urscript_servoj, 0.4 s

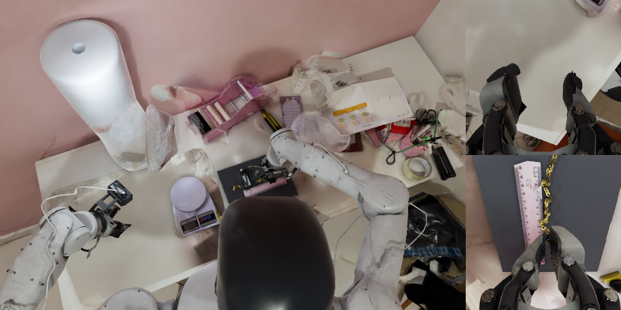R joints 0 -64 -16 -74 -33 -54 42, 444 -83 72, -8 22 -97, 94 35 0, 4. L joints 16 23 -8 -131 9 -22 -49, 269 373 215, 28 -25 -93, -67 -74 0, 45. Camera 52 47 1295, 37 -2 -93, -2 -100 1
servoj([-0.0043, -1.1247, -0.2830, -1.2894, -0.5788, -0.9390, 0.7373]) # right
rq_move(246) # right
servoj([0.2727, 0.3967, -0.1358, -2.2922, 0.1538, -0.3909, -0.8528]) # left
rq_move(159) # left

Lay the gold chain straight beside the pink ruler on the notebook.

servoj([-0.0240, -1.1069, -0.3588, -1.1739, -0.7774, -0.9786, 0.4778]) # right
rq_move(253) # right
rq_move(157) # left
